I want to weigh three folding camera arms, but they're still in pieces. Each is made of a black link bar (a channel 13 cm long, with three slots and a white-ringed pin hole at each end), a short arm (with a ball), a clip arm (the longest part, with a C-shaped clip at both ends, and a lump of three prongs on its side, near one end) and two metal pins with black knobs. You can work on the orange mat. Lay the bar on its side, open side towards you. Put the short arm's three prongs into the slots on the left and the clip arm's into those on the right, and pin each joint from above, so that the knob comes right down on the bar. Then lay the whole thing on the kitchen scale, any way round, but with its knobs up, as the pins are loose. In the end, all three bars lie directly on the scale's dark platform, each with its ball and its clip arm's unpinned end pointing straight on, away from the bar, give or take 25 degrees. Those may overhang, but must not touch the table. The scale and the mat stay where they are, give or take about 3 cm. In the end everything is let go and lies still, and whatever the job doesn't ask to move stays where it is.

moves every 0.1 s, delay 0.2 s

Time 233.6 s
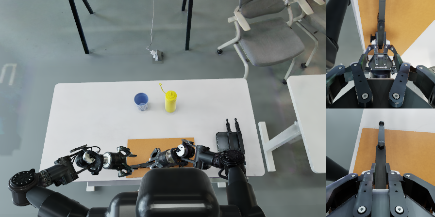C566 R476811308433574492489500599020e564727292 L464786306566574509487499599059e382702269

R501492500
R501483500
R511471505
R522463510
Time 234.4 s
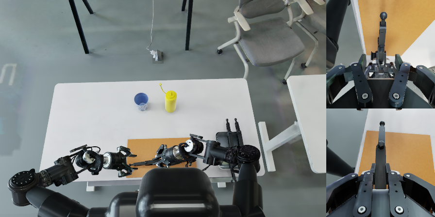C566 R486797309434574491488501599020e577718294 L464786306566574509487499599059e382702269

R547484518501508500490
R546485518502515500490e537477484
R545488515501521500490e537480478
R544489515500524500490
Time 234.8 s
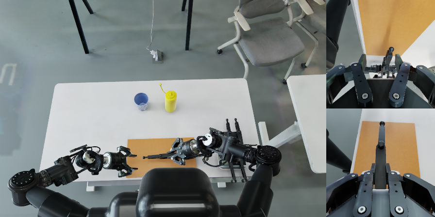C566 R505790316433574497495500600020e591709291 L464786306566574509487499599059e382702269

R543491513500527500490
R542493512500528500490
R541494511500528500490
R541494511500529500490
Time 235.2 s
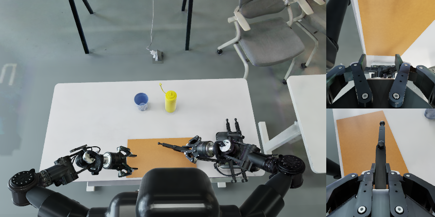C566 R522786322436574522531499595020e605703280 L464786306566574509487499599059e382702269

R540495510500529500490
R539496510499529500490
R539497511500529500490
R539498511501528500490
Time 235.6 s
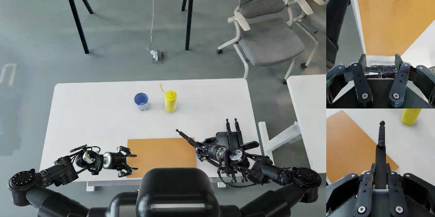C566 R539784327452574546568499573020e612701270 L464786306566574509487499599059e382702269

R540500510500528501490
R540501511500528501490
R541505512500526500490
R540509512500524500490
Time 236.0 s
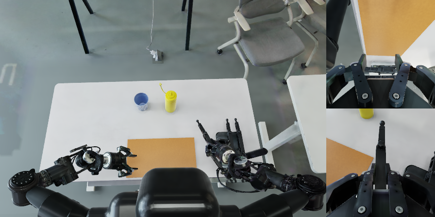C566 R556784332475574562592499538020e614701264 L464786306566574509487499599059e382702269

R532520510501519500490
R523528508501515500490
R511528503500508500490
R502524501
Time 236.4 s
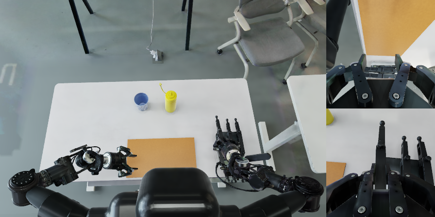C566 R570788336494574567600499510020e614705263 L464786306566574509487499599059e382702269

R499517501
R499512501
R499507501
R499505501
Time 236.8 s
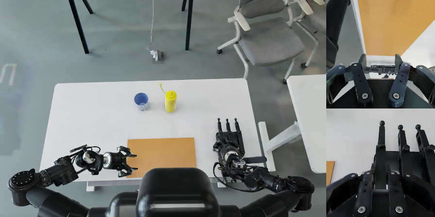C566 R573799337499574567600499503020e611712265 L464786306566574509487499599059e382702269

R500504501
R500503501
hold
hold
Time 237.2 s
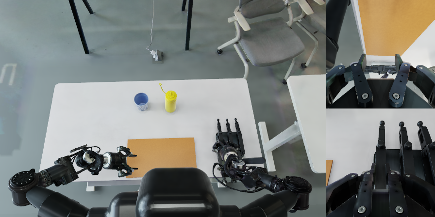C566 R572801337499574567600499503020e610713265 L464786306566574509487499599059e382702269

R499499502
R499499502
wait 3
R500500501500500500514
R500500501500500500510
R500492494500500500506
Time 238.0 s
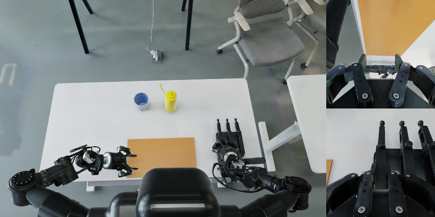C566 R572802337499574567600499503021e610714265 L464786306566574509487499599059e382702269

R500485487
R513476482500500500530
R526469480500500500530
R547471486499500500520
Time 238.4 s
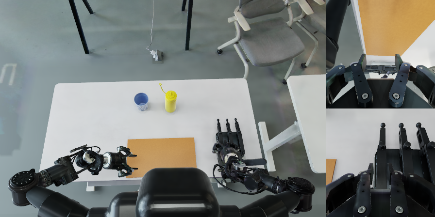C566 R573797334498574568600500503034e612710263 L464786306566574509487499599059e382702269

R560475492499500499505
R555474496
R540472496
R521476497
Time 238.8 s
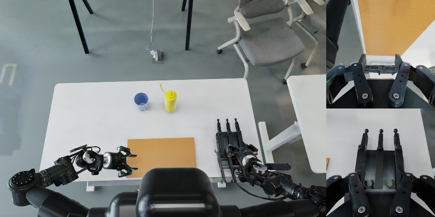C566 R589786329497574567600501504059e618693254 L464786306566574509487499599059e382702269

R511480498
R503489498
R501496500
hold
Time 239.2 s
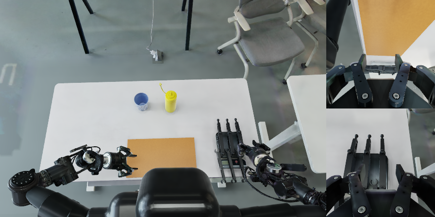C566 R597777328498574567600499503059e619683249 L464786306566574509487499599059e382702269

hold
hold
hold
hold
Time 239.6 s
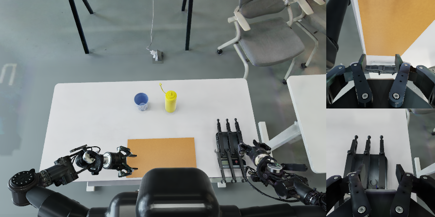C566 R598776329498574567600499503059e619683249 L464786306566574509487499599059e382702269

hold
hold
hold
hold
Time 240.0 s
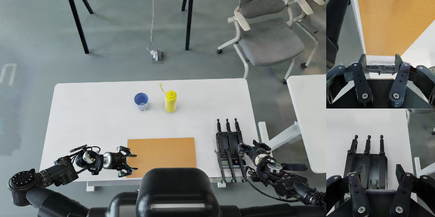C566 R598776328498574567600499503059e619683249 L464786306566574509487499599059e382702269

hold
hold
hold
hold
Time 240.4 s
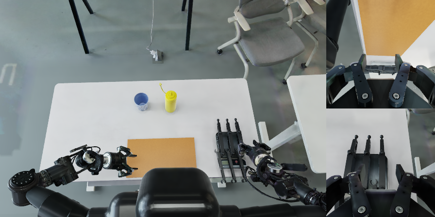C566 R598776328498574567600499503059e619683249 L464786306566574509487499599059e382702269

done
